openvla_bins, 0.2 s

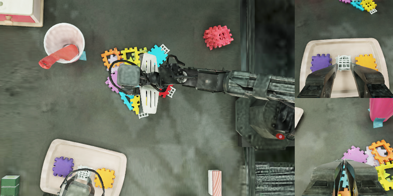R -64 -26 787, -72 9 69, 0 -99 14, 0. L -176 218 764, 7 -54 84, 95 29 11, 26. Camera 840, 13 -4 -99

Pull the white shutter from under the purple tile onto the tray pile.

130 131 128 126 140 140 0 128 128 128 128 128 128 117
